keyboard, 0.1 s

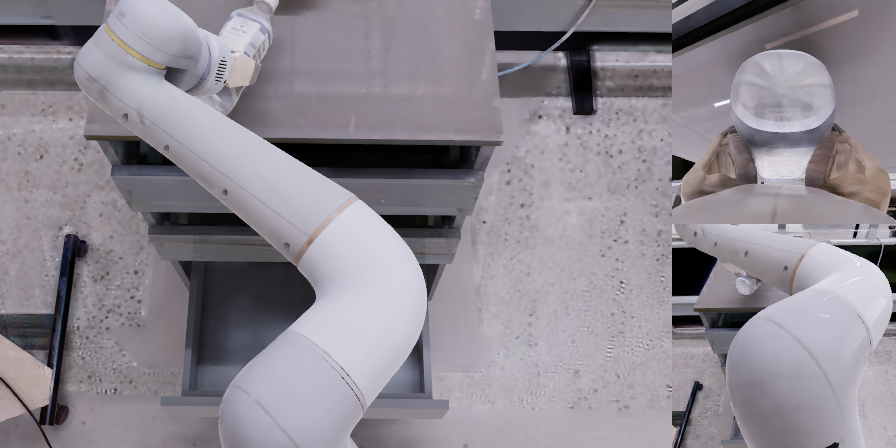R -148 824 599, 23 82 52, -92 1 38, 59. Camera 1693, 0 92 40, 100 0 0

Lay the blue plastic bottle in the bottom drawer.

> r4 s3 x41
